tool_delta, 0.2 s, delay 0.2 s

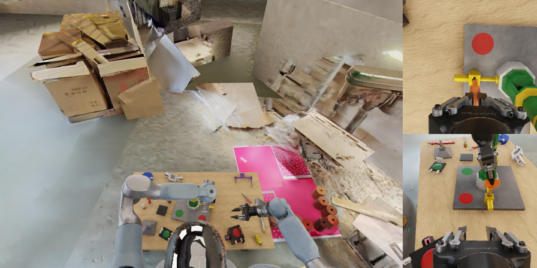R 211 1197 456, -68 71 16, 22 0 97, 35. L 67 1223 538, 6 97 25, -98 0 21, 9. Camera 1676, 2 74 68, 100 -2 0

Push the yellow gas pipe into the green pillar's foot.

R500500500500500500501 L502500509500500500491
